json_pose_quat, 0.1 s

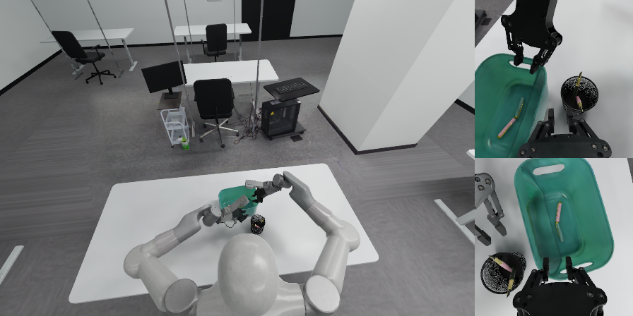R 527 -71 194, 16 49 -85, 99 -5 15, 26. L 434 -8 181, 38 -65 -66, -88 -47 -4, 19. Camera -74 37 1202, 68 -1 -73, -3 -100 -1
{"right": {"position": [0.527, -0.071, 0.194], "rotation": [0.125, -0.684, -0.678, -0.239], "gripper": 0.026}, "left": {"position": [0.434, -0.008, 0.181], "rotation": [0.195, 0.776, -0.477, 0.363], "gripper": 0.019}}

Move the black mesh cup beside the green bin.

{"right": {"position": [0.463, -0.088, 0.177], "rotation": [0.120, -0.672, -0.696, -0.223], "gripper": 0.027}, "left": {"position": [0.443, 0.058, 0.203], "rotation": [0.205, 0.776, -0.451, 0.390], "gripper": 0.020}}
